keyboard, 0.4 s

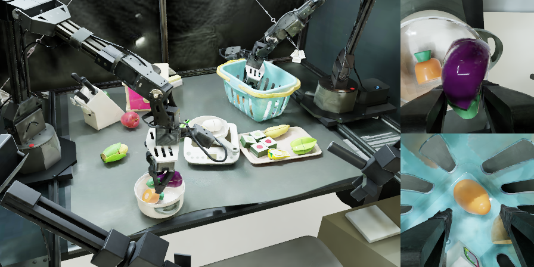R 154 591 1145, -34 93 15, 19 -8 98, 44. L -92 553 616, -5 99 -15, 22 -14 -96, 23. Camera 635, 0 56 83, 100 0 0

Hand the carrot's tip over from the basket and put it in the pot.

R> a7 f16 s2 x1 L> d2 f11 k4 q7 j2 x14
